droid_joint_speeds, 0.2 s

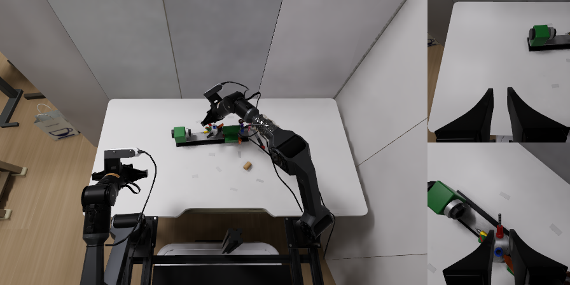R joints 36 129 -113 6 50 -11, 441 41 150, 30 37 -88, 70 -71 -6, 18. L joints 4 31 -35 -1 57 1, 168 317 260, 64 4 -77, 6 -100 -1, 17. Camera -126 32 1012, 46 0 -89, 0 -100 0

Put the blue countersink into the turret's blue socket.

[-0.71, 0.00, 0.00, 0.73, 0.32, -1.43, 0.54, 0.00, 0.00, 0.00, 0.00, 0.00, 0.00, 0.82]
